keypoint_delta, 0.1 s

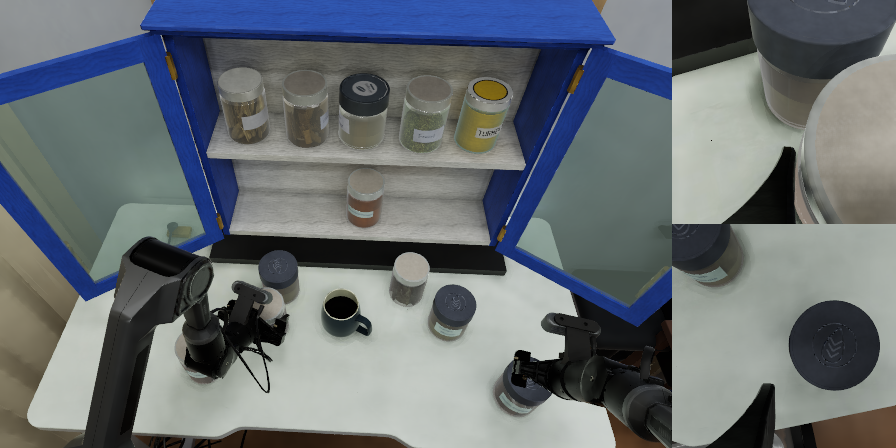R 363 762 278, 9 92 39, 97 1 -25, 99. L -143 888 459, 31 63 71, 91 1 -41, 80. Camera 965, 0 79 62, 100 0 0

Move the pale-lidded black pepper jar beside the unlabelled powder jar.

R500500499497501500506499500 L499503499476505506523507485
